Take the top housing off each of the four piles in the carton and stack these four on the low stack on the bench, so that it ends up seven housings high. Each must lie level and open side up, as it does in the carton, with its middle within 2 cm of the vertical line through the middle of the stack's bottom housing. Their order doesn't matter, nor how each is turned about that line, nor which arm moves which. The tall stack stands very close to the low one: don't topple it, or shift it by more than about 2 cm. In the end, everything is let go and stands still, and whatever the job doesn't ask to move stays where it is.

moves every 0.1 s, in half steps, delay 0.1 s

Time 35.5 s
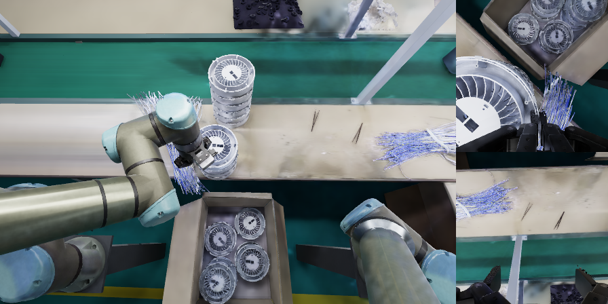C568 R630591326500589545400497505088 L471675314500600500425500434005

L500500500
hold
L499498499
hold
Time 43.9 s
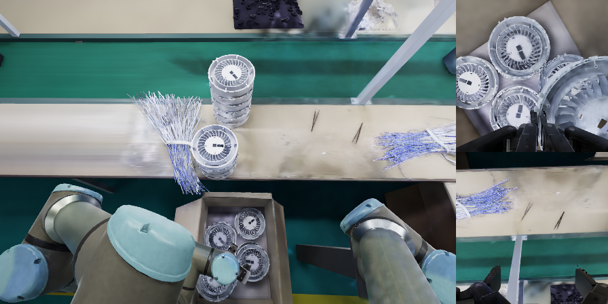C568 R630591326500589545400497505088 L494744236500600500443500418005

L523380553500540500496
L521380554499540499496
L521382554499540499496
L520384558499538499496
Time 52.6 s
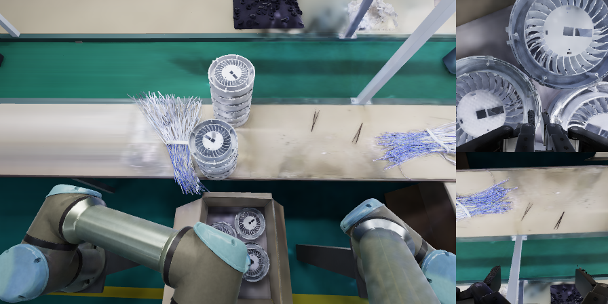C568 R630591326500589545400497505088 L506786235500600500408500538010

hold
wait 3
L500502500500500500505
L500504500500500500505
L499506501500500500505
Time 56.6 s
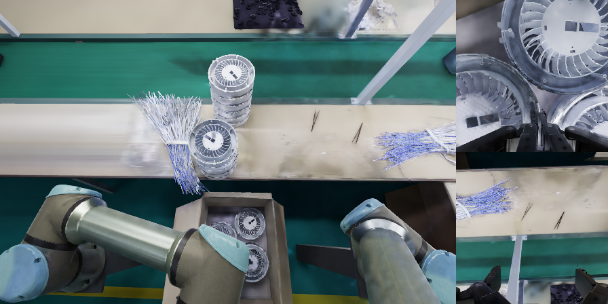C568 R630591326500589545400497505088 L505791235500600500408500539005

L494416500
L487392501500498500496
L483380500500496500496
L479370504500492500496
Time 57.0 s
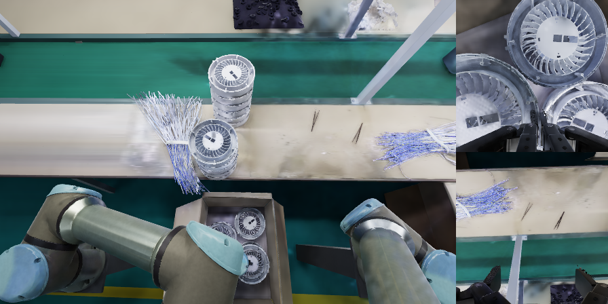C568 R630591326500589545400497505088 L503776235500600500408500538005

L477370505500490500496
L477372511500486500496
L476374515500486500496
L476374521499486499496
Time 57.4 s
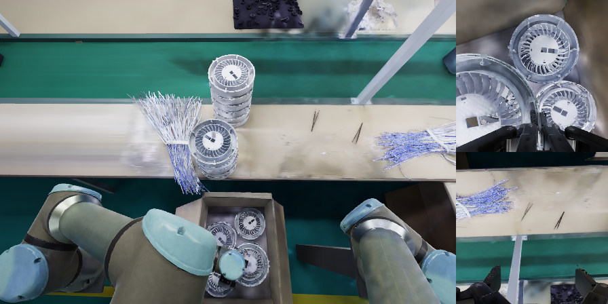C568 R630591326500589545400497505088 L499753236500600500405500532005

L475374524499486499496
L475374529500486500496
L477376533500486500496
L477378539500488500496
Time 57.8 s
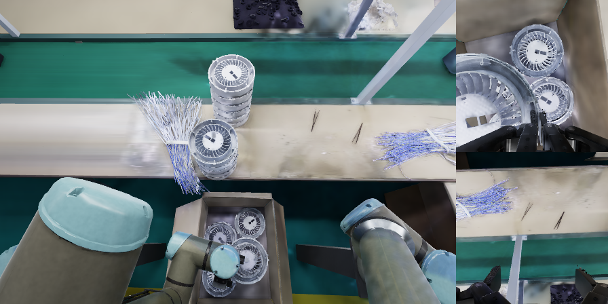C568 R630591326500589545400497505088 L494731241500600500403500524005

L479378542500488500496
L479380545500488500496
L479380548500488500496
L479384553499488499496
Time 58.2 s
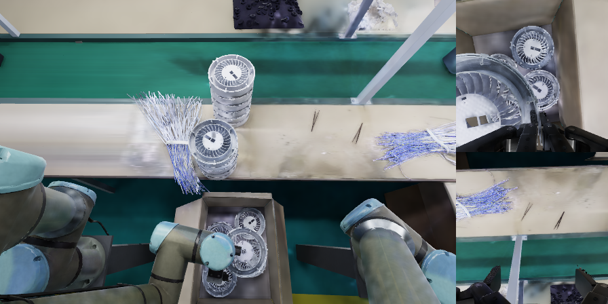C568 R630591326500589545400497505088 L490709248500600500401500517005

L479384556500488500496
L483384560499486499496
L483384560501488499496
L484386565501488499496
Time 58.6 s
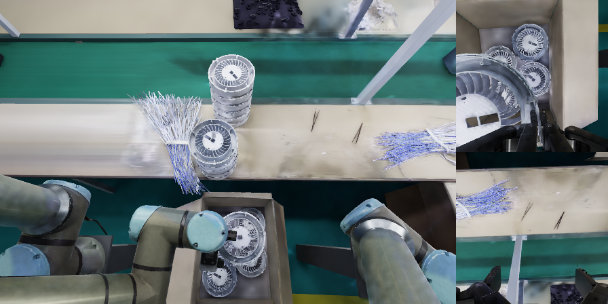C568 R630591326500589545400497505088 L486689258500600500400500509005

L483388566500488500496
L484392573500486500496
L484392573499486499496
L484394576500488500496
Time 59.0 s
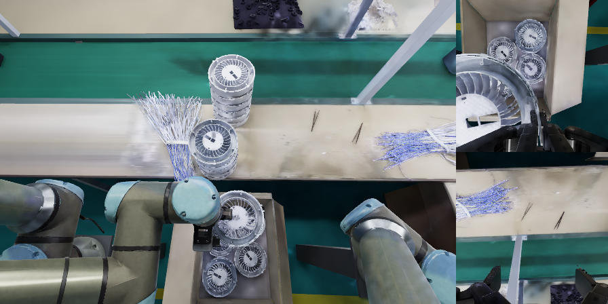C568 R630591326500589545400497505088 L483669270500600500400500501005

L483396577500488500496
L483400580500488500496
L481402584500488497496
L481416579500492500496
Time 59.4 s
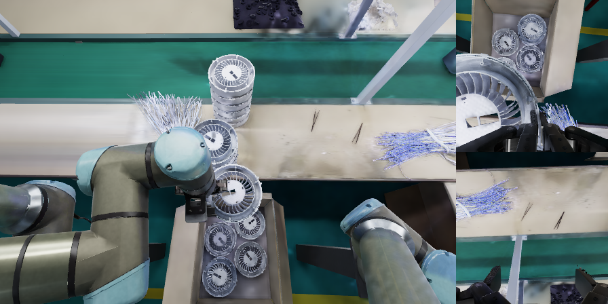C568 R630591326500589545400497505088 L480651284500600500400500494005

L480430572
L488460542
L494484520
hold
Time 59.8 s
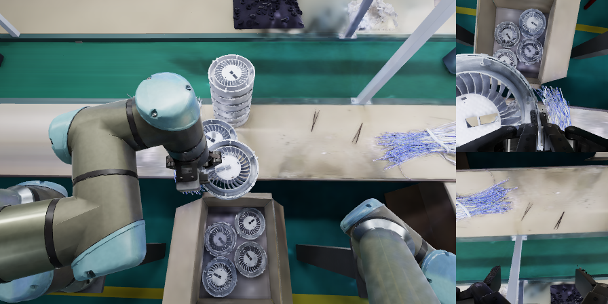C568 R630591326500589545400497505088 L478640295500600500400500491005

hold
L491510539
L463534624
L428558699
L420556688
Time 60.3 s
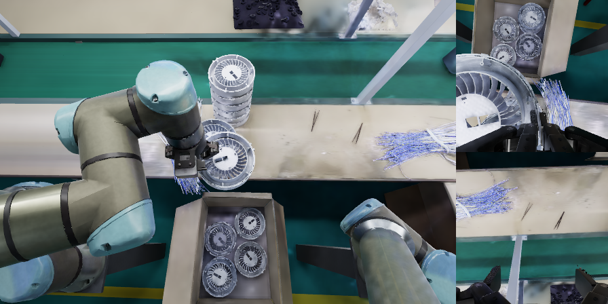C568 R630591326500589545400497505088 L474643308499600500400499491005

L450532601
L485508528
hold
hold
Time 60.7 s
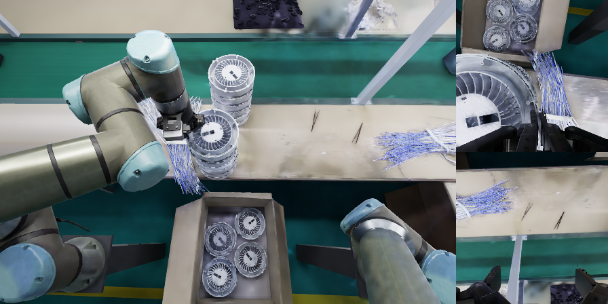C568 R630591326500589545400497505088 L466649326499600500400499491005

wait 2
L500502500
L500504500
L500506500
L500508500
L499508499
L499508499
